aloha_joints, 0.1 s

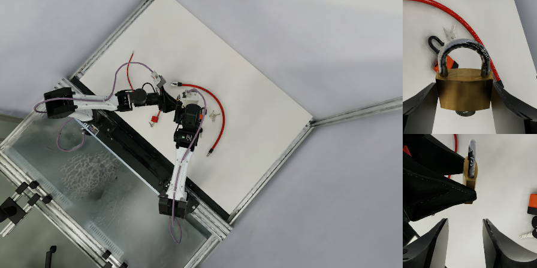R joints 30 91 82 -38 -23 3, 314 -41 228, 34 65 -68, 66 -68 -33, 31. L joints -38 88 39 32 2 -47, 334 11 165, 75 -60 -28, -28 -67 69, 48. Camera 235 -235 1277, 6 5 -100, 66 -75 0
[-0.656, 1.542, 0.688, 0.566, 0.032, -0.817, 0.53, 0.532, 1.582, 1.423, -0.661, -0.409, 0.060, 0.34]

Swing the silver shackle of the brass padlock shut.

[-0.660, 1.518, 0.635, 0.589, -0.051, -1.425, 0.05, 0.544, 1.634, 1.469, -0.641, -0.421, 0.051, 0.35]
